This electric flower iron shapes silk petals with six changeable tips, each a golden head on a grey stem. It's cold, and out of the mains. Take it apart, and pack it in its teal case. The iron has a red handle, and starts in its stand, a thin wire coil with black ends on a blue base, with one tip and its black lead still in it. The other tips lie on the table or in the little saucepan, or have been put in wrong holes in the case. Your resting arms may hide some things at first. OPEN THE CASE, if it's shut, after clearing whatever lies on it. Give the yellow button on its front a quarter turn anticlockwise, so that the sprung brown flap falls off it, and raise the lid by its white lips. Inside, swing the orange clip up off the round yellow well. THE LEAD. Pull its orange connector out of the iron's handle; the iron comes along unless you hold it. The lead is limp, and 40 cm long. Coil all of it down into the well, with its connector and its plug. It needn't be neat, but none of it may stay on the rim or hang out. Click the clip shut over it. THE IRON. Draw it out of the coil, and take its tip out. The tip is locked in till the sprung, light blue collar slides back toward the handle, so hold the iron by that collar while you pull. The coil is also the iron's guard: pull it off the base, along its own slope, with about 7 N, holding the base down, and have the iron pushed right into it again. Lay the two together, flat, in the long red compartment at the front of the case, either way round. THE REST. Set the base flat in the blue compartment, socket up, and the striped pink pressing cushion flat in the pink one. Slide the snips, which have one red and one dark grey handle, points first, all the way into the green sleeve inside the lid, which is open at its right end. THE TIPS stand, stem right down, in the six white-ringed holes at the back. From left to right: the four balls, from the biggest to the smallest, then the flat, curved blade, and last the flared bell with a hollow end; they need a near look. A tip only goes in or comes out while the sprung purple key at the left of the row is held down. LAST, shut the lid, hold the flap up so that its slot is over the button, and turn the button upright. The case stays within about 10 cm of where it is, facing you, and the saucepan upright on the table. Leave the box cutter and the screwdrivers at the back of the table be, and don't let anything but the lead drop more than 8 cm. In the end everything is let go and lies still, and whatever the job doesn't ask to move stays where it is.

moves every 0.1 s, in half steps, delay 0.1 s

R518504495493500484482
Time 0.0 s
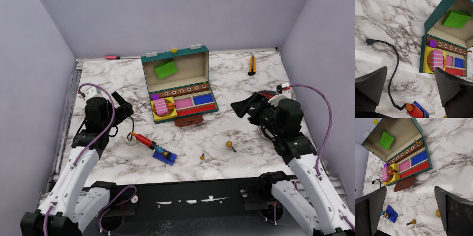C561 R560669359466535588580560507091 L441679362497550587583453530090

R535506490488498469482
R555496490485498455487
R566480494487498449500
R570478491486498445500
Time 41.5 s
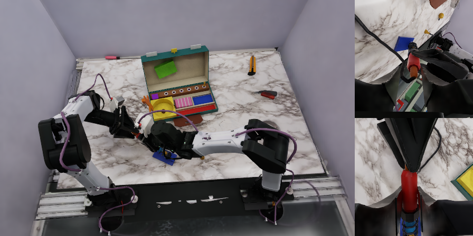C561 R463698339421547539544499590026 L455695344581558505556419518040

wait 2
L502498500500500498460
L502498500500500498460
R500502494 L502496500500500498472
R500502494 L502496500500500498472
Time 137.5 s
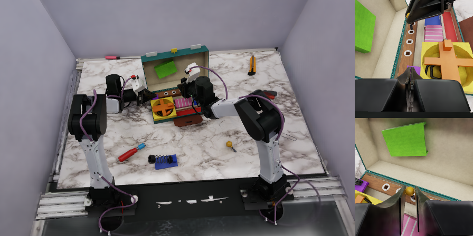C561 R501700411444521580582506556017 L471706398594515531530508405000

R506518500 L499528490482496501500
R504518500 L499528490482496501500
R504516500 L499528490482496501500
R502512500 L499528490482496501500
R502512500 L499528490482496501500
R500508500 L499530490482496501500
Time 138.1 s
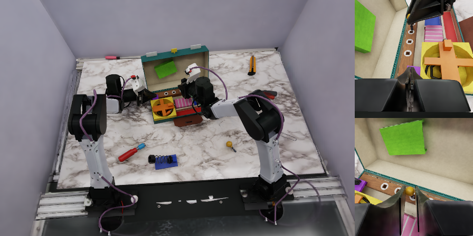C561 R502701411445522581583506555017 L471706398594515531530508405000

R500506500 L499528490482496501500
L499528490482496501500
L499528490482496501500
L499528490482496501500
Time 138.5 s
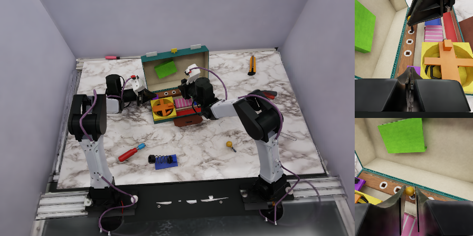C561 R502703411445523580583505555017 L471706398594515531530508405000

L499528490482496501500
R500492500 L499528490482496501500
R500486500 L499530490482496501500
R502480504 L499530490482496501500
R505476508 L499528490482496501500
R509472511 L499528490482496501500
R511468515 L499530490482496501500
R509468515 L499528490482496501500
R503470510 L499528490482496501500
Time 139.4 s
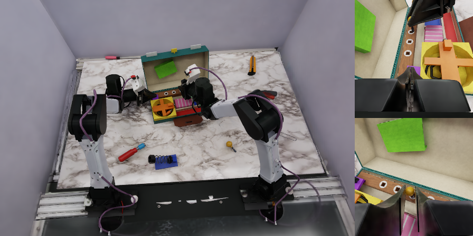C561 R502703411445523580583505555017 L471706398594515531530508405000

R501474508 L499530490482496501500
R498476506 L499530490482496501500
R496478506 L499528490482496501500
R498480504 L499530490482496501500
R500480506 L499528490482496501500
R501480508 L499528490482496501500
R501480508 L499528490482496501500
R501480508 L499530490482496501500
R501480508 L499528490482496501500
R500480506 L499528490482496501500
R498480504 L499528490482496501500
R498482502 L499528490482496501500
R498482502 L499528490482496501500
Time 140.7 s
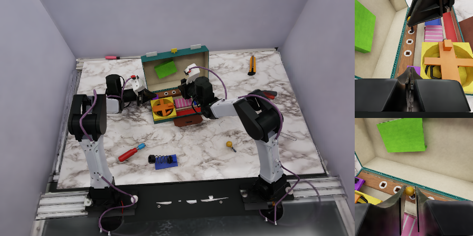C561 R502703411445524580583505555017 L471706398594515531530508405000

R498482502 L499528490482496501500
R498482500 L499528490482496501500
R498486502 L499530490482496501500
R498492500 L499528490482496501500
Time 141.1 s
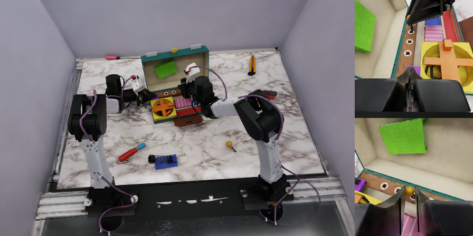C561 R501701411445523580583506556017 L471706398594515531530508405000

L499528490482496501500
L499528490482496501500
R500504500 L499530490482496501500
L499528490482496501500
R500504500 L499528490482496501500
L499530490482496501500
L499528490482496501500
L499528490482496501500
L499528490482496501500
L499528490482496501500
R506506502 L499528490482496501500
R510508503 L499528490482496501500
R512510505 L499528490482496501500
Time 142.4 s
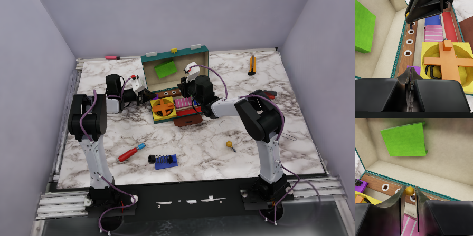C561 R501700411444522580583506556017 L471706398594515531530508405000

R516512507 L499530490482496501500
R512512503 L499528490482496501500
R506514498 L499528490482496501500
R500514494 L499528490482496501500
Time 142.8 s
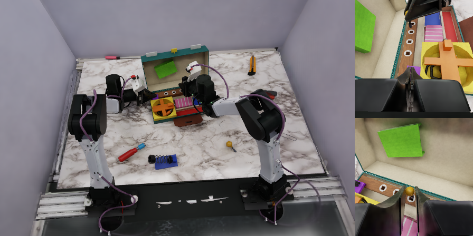C561 R503700412445522580583506556017 L471706398594515531530508405000

R495516490 L499528490482496501500
R497516492 L499530490482496501500
R502516494 L499530490482496501500
R502516494 L499528490482496501500
R502516494 L499528490482496501500
R502516494 L499528490482496501500
R502516494 L499528490482496501500
R502516494 L499528490482496501500
R502518494 L499530488482496501500
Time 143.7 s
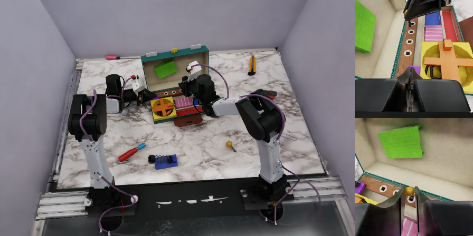C561 R503699413444521580583506556017 L471706398594515531530508405000

R502518494 L499530490482496501500
R502514496 L499528490482496501500
R500512498 L499528490482496501500
R500508498 L499528490482496501500
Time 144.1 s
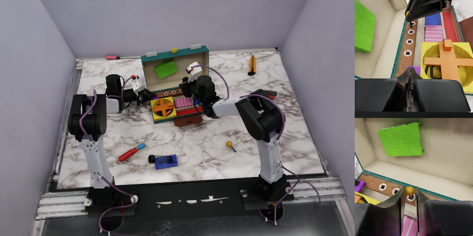C561 R503700412445522580583506556017 L471706398594515531530508405000

R500508500 L499530490482496501500
R500508500 L499530490482496501500
R500508500 L499530490482496501500
R500508500 L499528490482496501500
L499528490482496501500
L499530490482496501500
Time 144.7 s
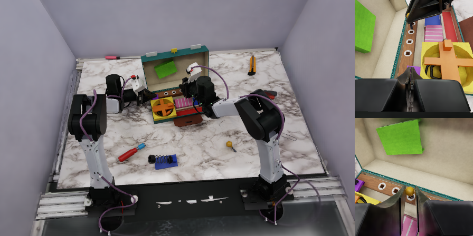C561 R503702412445522580583506555017 L471706398594515531530508405000

L499528490482496501500
L499528490482496501500
R498498498 L499528490482496501500
R496496498 L499528490482496501500
R494496498 L499528490482496501500
R494496496 L499528490482496501500
R496496498 L499530490482496501500
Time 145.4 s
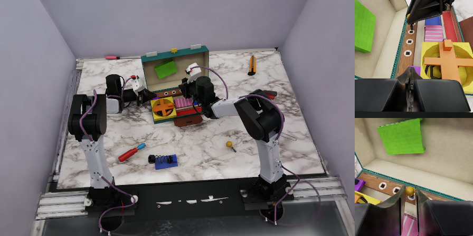C561 R502702411445523580583506555017 L471706398594515531530508405000

R498496500 L499530490482496501500
R500496502 L499528490482496501500
R500496502 L499528490482496501500
R500496502 L499530490482496501500
R500496502 L499530490482496501500
R500496502 L499528490482496501500
R500496502 L499528490482496501500
R500496502 L499528490482496501500
R500496502 L499530488482496501500
R500496502 L499528490482496501500
R500496502 L499528490482496501500
R500496502 L499530490482496501500
R500502502 L499530490482496501500
R500508502 L499530490482496501500
R500514502 L499530488482496501500
R500520502 L499528490482496501500
R500520502 L499530490482496501500
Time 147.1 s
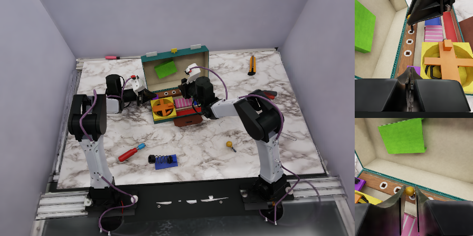C561 R502702411445523580583506555017 L471706398594515531530508405000

R498522502 L499530490482496501500
R500524502 L499530490482496501500
R500526500 L499528490482496501500
R502524500 L499528490482496501500
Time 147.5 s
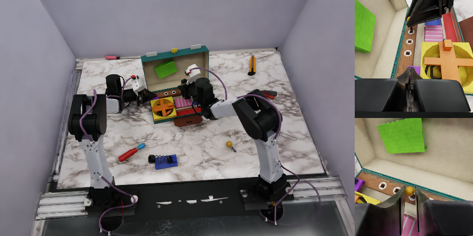C561 R502703412445521581583506555017 L471706398594515531530508405000

R502522498 L499528490482496501500
R502522496 L499528490482496501500
R502522496 L499530490482496501500
R502522496 L499528490482496501500
R502520496 L499528490482496501500
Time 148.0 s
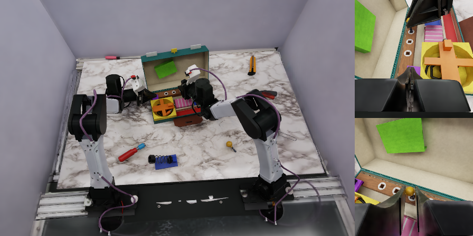C561 R502704412445521581583506555017 L471706398594515531530508405000

R502514496 L499528490482496501500
R502508496 L499530490482496501500
R502506496 L499528490482496501500
R502506496 L499528490482496501500
R502506496 L499528490482496501500
R502506496 L499528490482496501500
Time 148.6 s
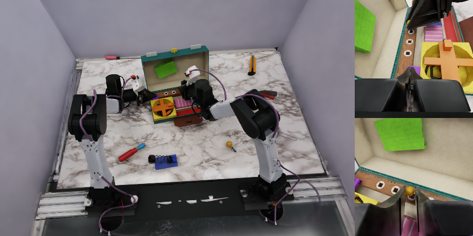C561 R502705412445521581583506555017 L471706398594515531530508405000

R502506496 L499530490482496499500
R502506496 L499530490482496501500
R502506496 L499528490482496501500
R502506496 L499528490482496501500
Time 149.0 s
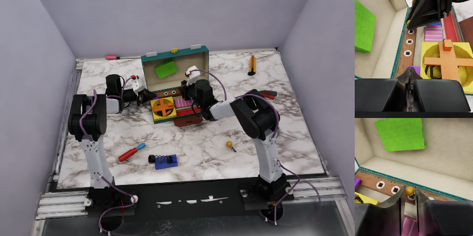C561 R502705412445521581583506555017 L471706398594515531530508405000

R502506498 L499528490482496501500
R502506498 L499528490482496501500
R500510498 L499528490482496501500
R500514500 L499530490482496501500
R502518500 L499528490482496501500
R502522502 L499528490482496501500
R502520502 L499528490482496501500
R502520502 L499530490482496501500
R502516502498500498514 L499528490482496501500
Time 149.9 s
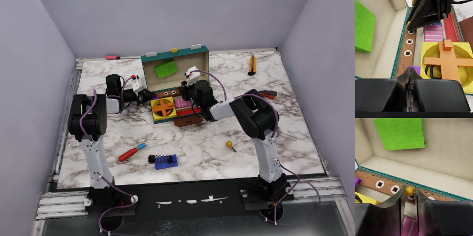C561 R502706412445521581583506555017 L471706398594515531530508405000

R502514502498500498508 L499528490482496501500
R502512502498500498507 L499528490482496501500
R498502506 L499528490482496501500
R497486510 L499528490482496501500
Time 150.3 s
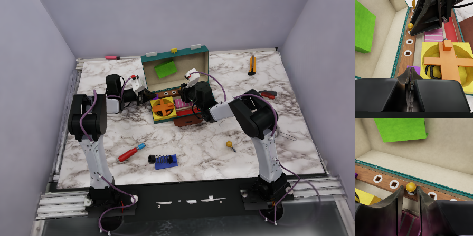C561 R502710411445525580583506556025 L471706398594515531530508405000

R497484508 L499528490482496501500
R497486508 L499528490482496501500
R510474493 L499528490482496501500
R525462478504500500500 L499528490482496501500
R549442477506502498500 L499528490482496501500
R569420478508504495500 L499530490482496501500
R584392503516506501500 L499528490482496501500
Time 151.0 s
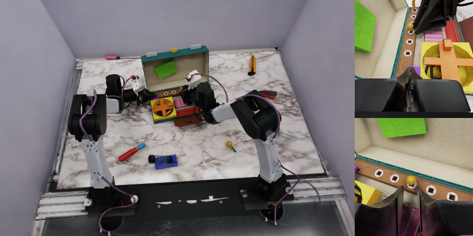C561 R505709407445526579583505556025 L471706398594515531530508405000

R592372522524508504500 L499528490482496501500
R594400530526510506500 L499528490482496501500
R586436526522508505500 L499528490482496501500
R559466514518504503500 L499528490482496501500
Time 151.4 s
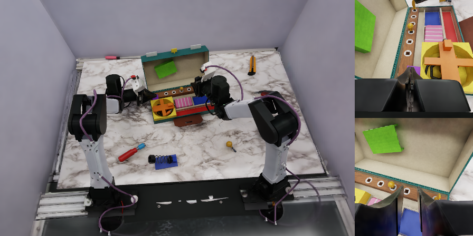C561 R520696412450518585586502550025 L471706398594515531530508405000

R543486507512502501500 L499528490482496501500
R530488506512502501500 L499528490482496501500
R528496504510504501500 L499528490482496501500
R526504504506504500500 L499528490482496501500
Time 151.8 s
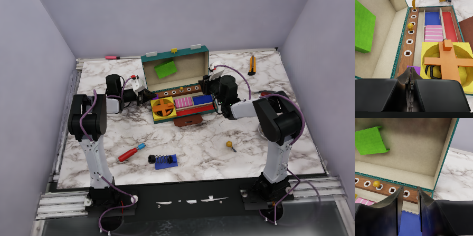C561 R527695414452516586588501548025 L471706398594515531530508405000

R526508504504504500500 L499528490482496501500
R522510507 L499530490482496501500
R514508505502502498500 L499528490482496501500
R510510505 L499528490482496501500
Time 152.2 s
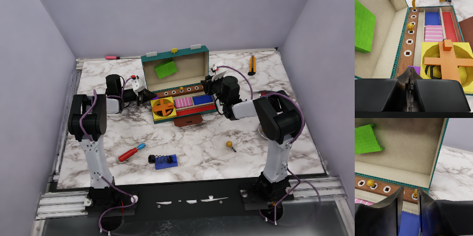C561 R530697415454515587589501546025 L471706398594515531530508405000

R510510507502504498500 L499528490482496501500
R511508509 L499530490482496501500
R511502509 L499528490482496501500
R509492509 L499528490482496501500
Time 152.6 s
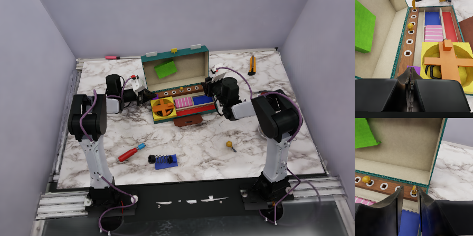C561 R531701415454518587589501546025 L471706398594515531530508405000

R507482510508502501500 L499528490482496501500
R505480510508502501500 L499528490482496501500
R505480508508502501500 L499530490482496501500
R505480508508502501500 L499528490482496501500
